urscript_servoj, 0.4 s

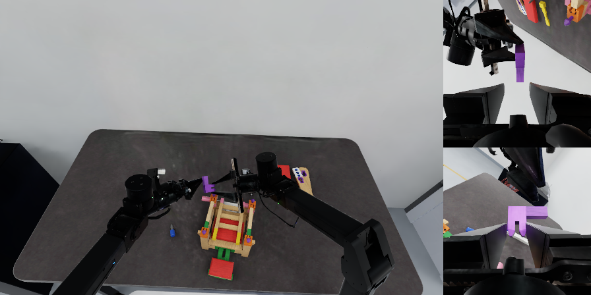R joints 31 105 78 3 -58 122, 337 71 238, -5 98 -22, 81 17 56, 24. L joints -14 63 47 0 33 -38, 332 124 274, 65 -72 -24, 39 58 -72, 32. Camera -55 41 886, 66 1 -75, 4 -100 2
servoj([0.5427, 1.8314, 1.3551, 0.0480, -1.0194, 2.1302]) # right
rq_move(186) # right
servoj([-0.2440, 1.1012, 0.8274, 0.0017, 0.5693, -0.6702]) # left
rq_move(161) # left

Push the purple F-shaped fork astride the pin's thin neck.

servoj([0.5427, 1.8324, 1.3554, 0.0501, -1.0203, 2.1294]) # right
rq_move(255) # right
servoj([-0.2922, 1.2030, 0.8491, 0.0920, 0.5095, -0.7099]) # left
rq_move(163) # left
